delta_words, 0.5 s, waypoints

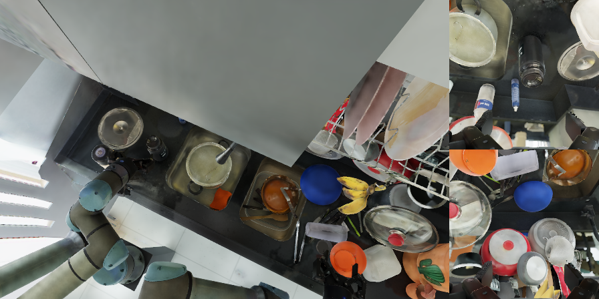R 351 955 -46, 35 55 75, -90 -1 43, 87. L -309 1037 309, 14 76 63, -97 -2 24, 88. Camera 1358, 0 95 30, 100 0 0

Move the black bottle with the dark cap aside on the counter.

L right 2 down 129 away 45 tipaway 15 ccw 15 tipright 3
